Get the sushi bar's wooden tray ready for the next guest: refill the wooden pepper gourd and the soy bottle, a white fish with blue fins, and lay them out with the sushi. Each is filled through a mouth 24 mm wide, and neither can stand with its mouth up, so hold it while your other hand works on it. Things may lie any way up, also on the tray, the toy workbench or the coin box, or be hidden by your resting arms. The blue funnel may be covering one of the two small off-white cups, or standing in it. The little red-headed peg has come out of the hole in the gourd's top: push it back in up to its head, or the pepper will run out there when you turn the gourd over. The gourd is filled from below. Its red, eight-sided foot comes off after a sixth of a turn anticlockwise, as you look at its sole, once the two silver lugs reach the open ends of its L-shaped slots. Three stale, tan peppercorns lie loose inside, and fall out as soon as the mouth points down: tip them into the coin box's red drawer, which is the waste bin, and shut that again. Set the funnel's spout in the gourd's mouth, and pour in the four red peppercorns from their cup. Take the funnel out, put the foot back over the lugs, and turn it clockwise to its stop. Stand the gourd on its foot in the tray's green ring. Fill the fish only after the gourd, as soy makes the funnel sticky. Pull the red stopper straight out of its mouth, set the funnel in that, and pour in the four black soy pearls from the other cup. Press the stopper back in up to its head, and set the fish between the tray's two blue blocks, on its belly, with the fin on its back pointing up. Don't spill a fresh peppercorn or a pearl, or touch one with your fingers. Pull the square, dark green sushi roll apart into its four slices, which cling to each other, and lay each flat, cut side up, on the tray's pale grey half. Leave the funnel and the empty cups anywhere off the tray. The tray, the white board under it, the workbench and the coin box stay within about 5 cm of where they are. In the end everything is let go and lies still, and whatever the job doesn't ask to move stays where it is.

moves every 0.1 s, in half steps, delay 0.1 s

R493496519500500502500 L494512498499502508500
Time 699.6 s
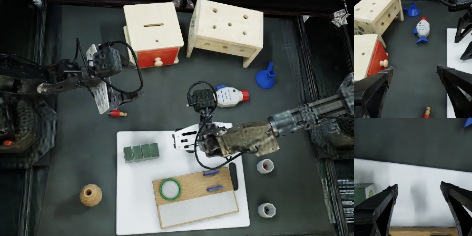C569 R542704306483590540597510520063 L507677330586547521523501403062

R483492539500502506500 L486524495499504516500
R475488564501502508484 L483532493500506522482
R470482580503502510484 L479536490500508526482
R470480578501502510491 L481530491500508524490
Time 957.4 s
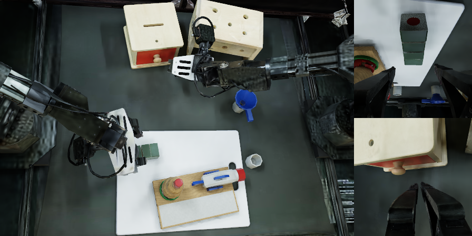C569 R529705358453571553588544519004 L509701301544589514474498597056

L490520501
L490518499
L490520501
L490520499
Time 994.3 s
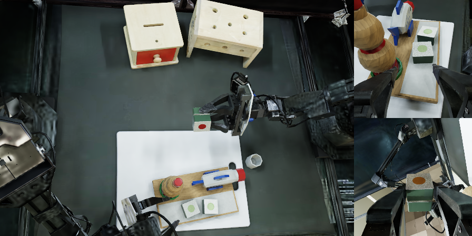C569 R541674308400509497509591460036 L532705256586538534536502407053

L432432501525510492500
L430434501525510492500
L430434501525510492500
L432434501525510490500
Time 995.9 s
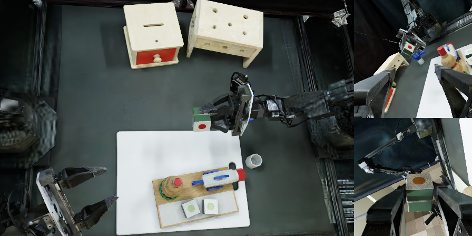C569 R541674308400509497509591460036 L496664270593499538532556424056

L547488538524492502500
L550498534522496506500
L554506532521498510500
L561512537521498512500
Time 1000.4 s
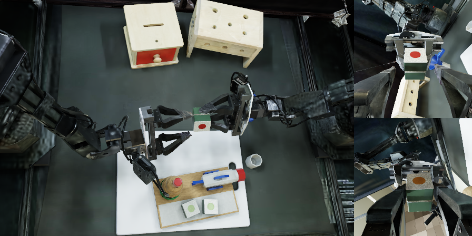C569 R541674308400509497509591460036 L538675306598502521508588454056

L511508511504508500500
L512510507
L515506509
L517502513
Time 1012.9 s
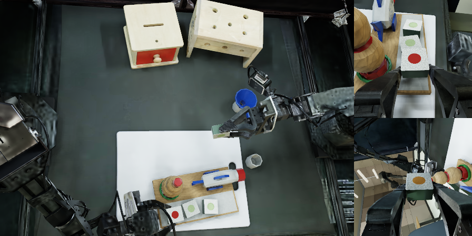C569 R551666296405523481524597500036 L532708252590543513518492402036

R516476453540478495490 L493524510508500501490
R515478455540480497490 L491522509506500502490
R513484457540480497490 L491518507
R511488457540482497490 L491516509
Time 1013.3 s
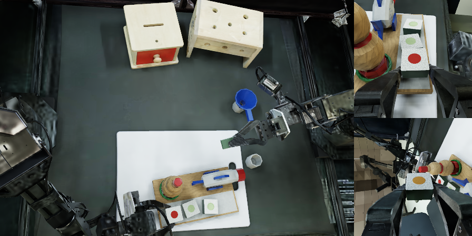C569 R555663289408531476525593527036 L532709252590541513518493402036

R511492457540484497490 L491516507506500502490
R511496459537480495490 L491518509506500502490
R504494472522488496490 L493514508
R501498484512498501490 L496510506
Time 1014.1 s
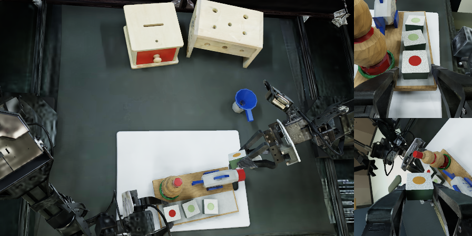C569 R559663281414544476523578559036 L531711253590541514518495402046

R505532460550484500490
R505540466546488498490
R507548466544488497490 L480496496
R509554467544486497490 L463486491
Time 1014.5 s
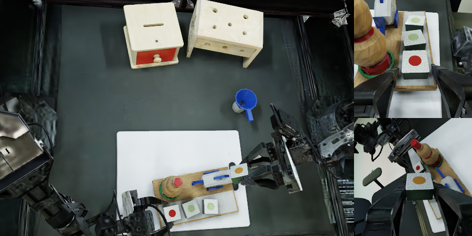C569 R562668275416550481516557581036 L531711253590541514518495402046

R508562469544486495490 L449482486
R506568468544488495490 L447474486
R506574470544488495490 L467476491
R508578473544488497490 L488480499
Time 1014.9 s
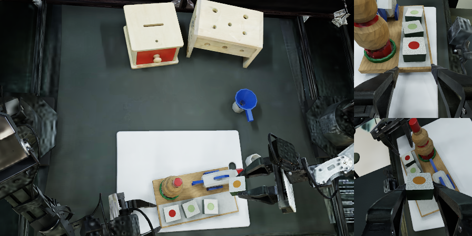C569 R564679270418556488510534594036 L523710251590542514517496402046

R504554480530492498490 L502482502
R505554484526492498490 L506484504
R503560484526492498490 L506484504
R505562482526492498490 L504488502
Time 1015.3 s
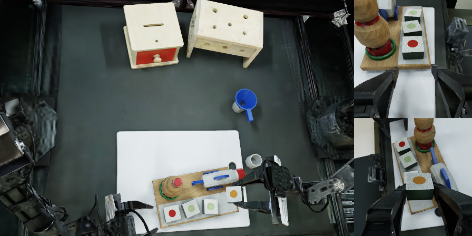C569 R565689268420560495504515599036 L521709250590542514517495402046

R503554484520492498490 L504494504
R501544490514494499490 L504496504
R501540492512496501490
R500534494510498501490
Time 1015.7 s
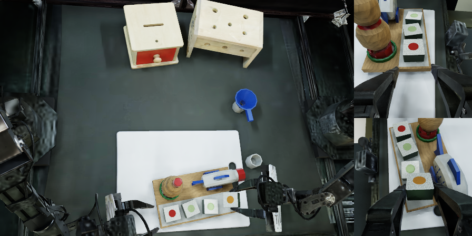C569 R566698266421562498500503600036 L522708251590541514518495402046

R502528494508498501490
R500522496506500500490
R500520496
R500520500
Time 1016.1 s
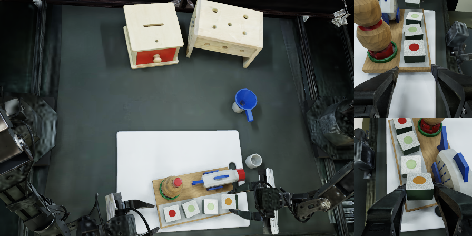C569 R567702265422562499498499600036 L522708251590541514518495402046

R498520498
R500522500
R500516500
R500510500
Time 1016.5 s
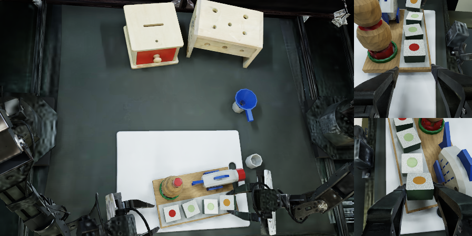C569 R566705265421562499498499600036 L522708251590541514518495402046

R502510502
R502506502
R502506502
R502508500
R502506502
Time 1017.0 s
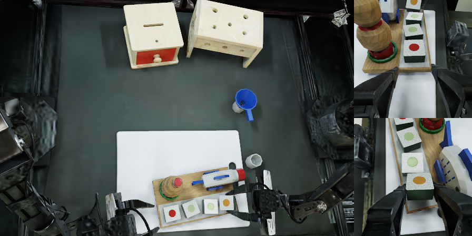C569 R566705265421562499498499600036 L522708251590541514518495402046

hold
hold
hold
R502504502502500506490 L490496505498504506500
R502504504501500512490 L479492512495510510500
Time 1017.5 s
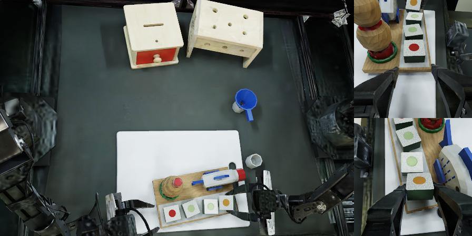C569 R566706265421561500499499600036 L522707251590542514517495402046

R504504504502498524490 L464490523491516515500
R504502504502498532490 L454492531489522519500
R504500502501496538490 L447502532486524523500
R502500500503496542490 L447510532484524523500
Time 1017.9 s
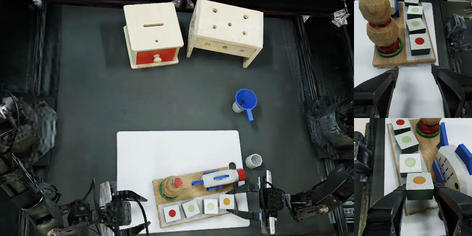C569 R566707266412548500500501600036 L515705254586550502508490401046

R502500502503496544490 L441516532486526523500
R504498502503496544490 L435520535486526523500
R504496504501498542490 L441520532491520519500
R504498504501498542490 L450518526493516517500
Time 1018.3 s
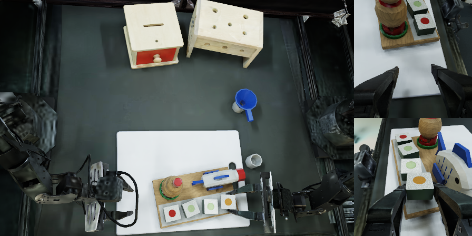C569 R566707265403524498499502600036 L504706260578560484495481402046

R506500504501498534490 L469514516497508510500
R506504504502498526490 L483512507500504506500
R504506504501500514490 L494510502
R502506504502500506490 L496510502
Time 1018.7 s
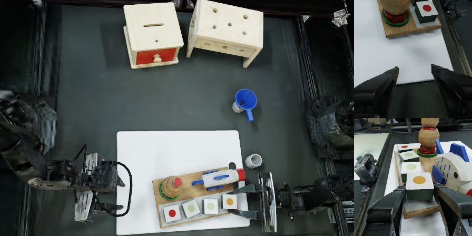C569 R566709266400505497497501600036 L499707262574563478490478403046

L496510504
L498510504
L498510502
R498494502 L498508502
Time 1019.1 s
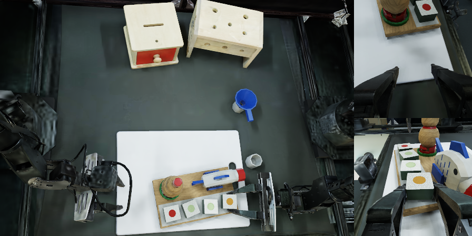C569 R567710266400504497497501600036 L499707262574564478490478403046

L498506502
L500504502
R500498500500500500514
R498498502500500500511
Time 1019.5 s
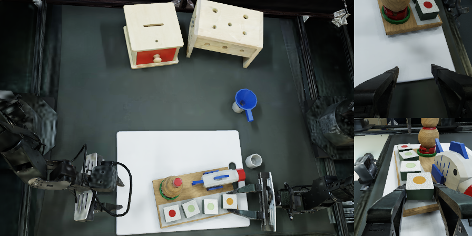C569 R567709266400504497497501600037 L498708262574564478491478403046

R498498500500500500507
hold
hold
hold
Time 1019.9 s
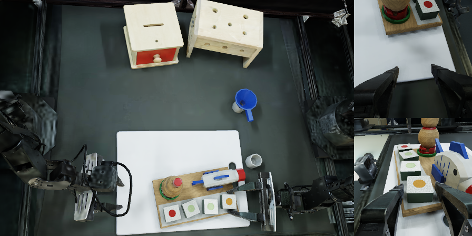C569 R567709266400504497497501600046 L498708262573564479491478403046

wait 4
R520498498
R540496501
R556494498
R564494497
R550486506504500494500
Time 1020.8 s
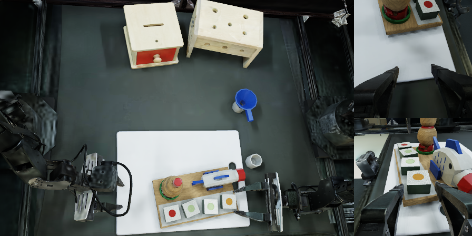C569 R572709266400504497497501600046 L498708262573564479491478403046

R537476515509504489500
R536462527514504475500
R544452533517504465500
R552446534509498461500
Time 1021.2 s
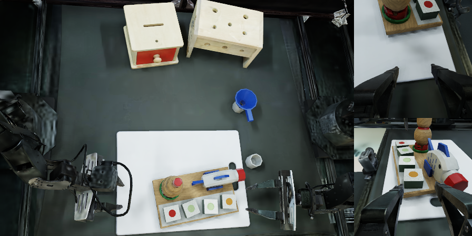C569 R579703268401513500499494600046 L498708262573564479491478403046

R556448532501492460500
R540468523498492472500
R541470521494488473500
R543466521492482473500
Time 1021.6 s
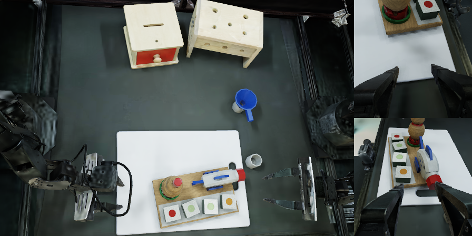C569 R587692273406533497495493600046 L498708262573564479491478403046

R535470519492486479500
R529476520489486483500
R527482518491486487500
R523482516491486489500
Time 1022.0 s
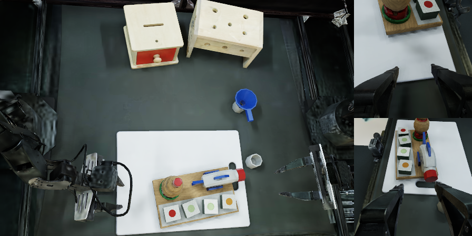C569 R593685276411543485484500599046 L498708262573564479491478403046

R519488513493488491500
R515494511497490492500
R514498507498492494500
R512498507498494496500
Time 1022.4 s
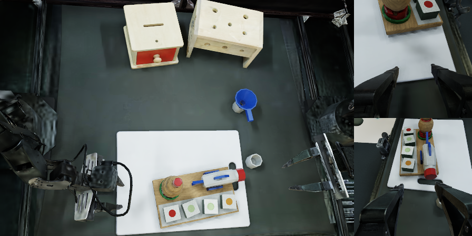C569 R596681279414545477477507597046 L498708262573564479491478403046

R512500505498492498500
R510500507498492498500
R510500505498492498500
R506504504
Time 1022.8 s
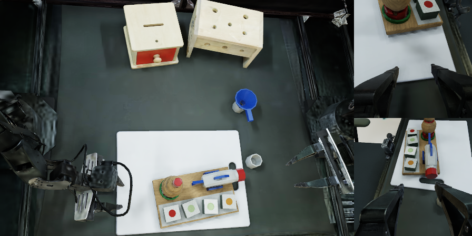C569 R598678280415544471473510596046 L498708262573564479491478403046

R504510502
R502512500
R500512500
R500514498504498496500
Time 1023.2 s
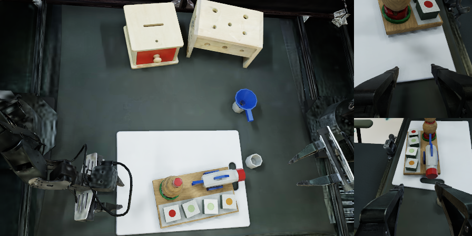C569 R598677280415544470472512595046 L498708262573564479491478403046

R500512498
R500514498
R500510500
R500504500
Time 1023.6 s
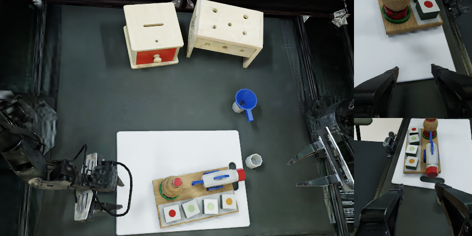C569 R598679280416545470471511595046 L498708262573564479491478403046

hold
hold
hold
hold
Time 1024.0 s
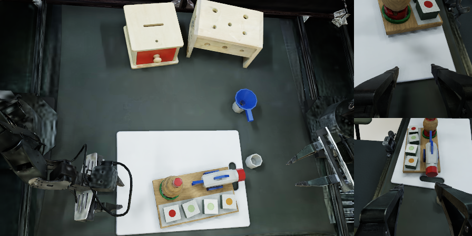C569 R598679280416545470471510595046 L498708262573564479491478403046

hold
hold
hold
hold
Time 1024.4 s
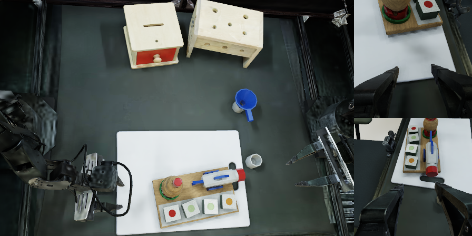C569 R598679280416546470471510595046 L498708262573564479491478403046

hold
hold
hold
hold
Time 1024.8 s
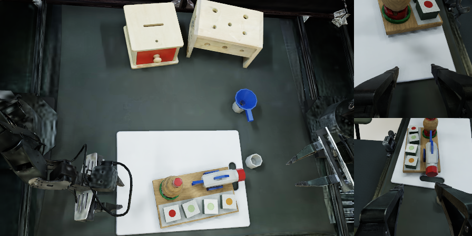C569 R598679280416546470471510595046 L498708262573564479491478403046

done
